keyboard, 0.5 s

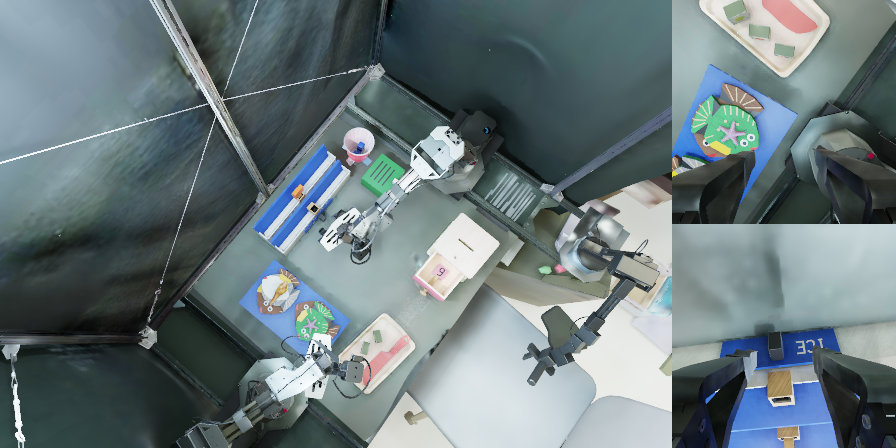R -35 1445 329, -37 89 29, -71 -6 -71, 45. L -59 1279 -81, 1 100 0, -13 0 -99, 52. Camera 1511, -1 97 22, 100 1 0

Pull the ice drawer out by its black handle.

R> a4 f6 w14 i3 q5 l1
